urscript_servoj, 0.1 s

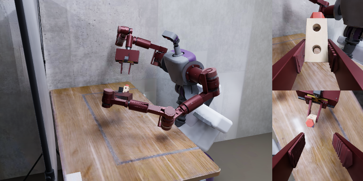R joints 36 74 20 -91 97 87 16, 438 -4 298, 28 41 -87, 89 -45 7, 46. L joints -1 77 -31 -49 -147 100 81, 468 85 181, -63 -77 -9, -78 63 1, 29. Camera 967 1679 804, -32 -88 -34, -94 34 0
servoj([0.6275, 1.2889, 0.3495, -1.5864, 1.6972, 1.5167, 0.2748]) # right
rq_move(129) # right
servoj([-0.0237, 1.3461, -0.5359, -0.8619, -2.5636, 1.7453, 1.4135]) # left
rq_move(174) # left

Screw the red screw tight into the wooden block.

servoj([0.6723, 1.2891, 0.3889, -1.4552, 1.8015, 1.6592, 0.1740]) # right
rq_move(255) # left
